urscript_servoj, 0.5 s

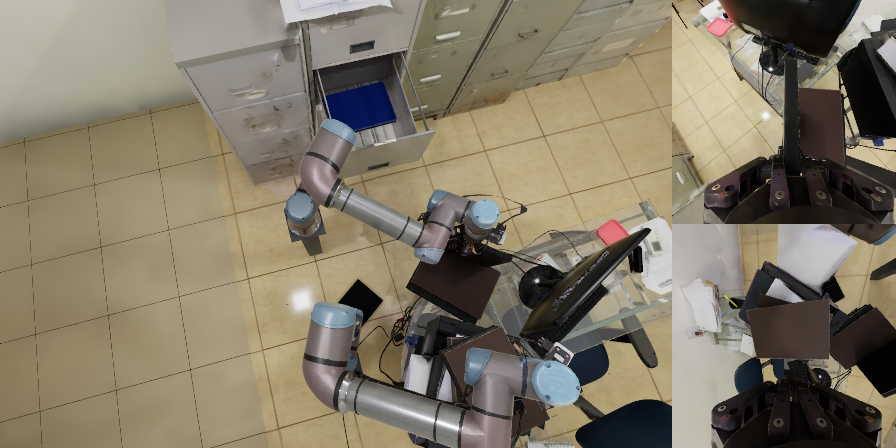R joints 65 -97 68 -82 -95 -28, 480 -413 1335, 28 -24 -93, -1 97 -25, 1. L joints 49 -79 84 -108 -90 -180, 558 -7 1079, 16 -13 -98, -65 -76 -1, 22. Camera 39 -107 2306, 6 23 -97, 97 -26 0
servoj([1.1319, -1.6916, 1.1892, -1.4237, -1.6653, -0.4900]) # right
rq_move(252) # right
servoj([0.8493, -1.3789, 1.4725, -1.8858, -1.5691, -3.1398]) # left
rq_move(190) # left

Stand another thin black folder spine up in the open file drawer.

rq_move(254) # right
servoj([0.8801, -1.4204, 1.4008, -1.7649, -1.5682, -3.1439]) # left
rq_move(255) # left
